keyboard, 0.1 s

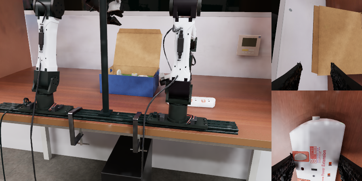R 195 343 953, -6 100 -1, 17 2 99, 63. L -82 27 1264, 70 51 50, -15 79 -59, 44. Camera 367, 0 31 95, 100 -1 0

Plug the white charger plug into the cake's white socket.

R> d8 w4 e1 x41
